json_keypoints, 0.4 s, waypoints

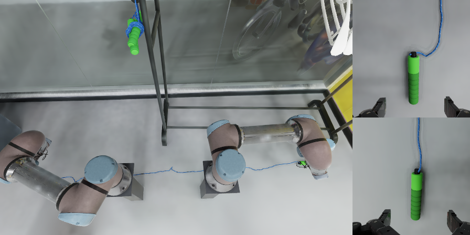R 195 -1073 153, 0 -34 -94, 100 0 0, 87. L 197 1075 154, 0 35 -94, -100 1 0, 87. Camera -196 -41 1506, 50 -1 -87, -3 -100 -1
{"right": {"points": [194.4, -1032.3, 266.2, 141.2, -1073.4, 153.2, 248.6, -1072.9, 153.5]}, "left": {"points": [196.4, 1032.9, 266.7, 143.1, 1074.9, 154.1, 250.5, 1074.3, 154.3]}}

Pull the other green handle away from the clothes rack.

{"done": true}
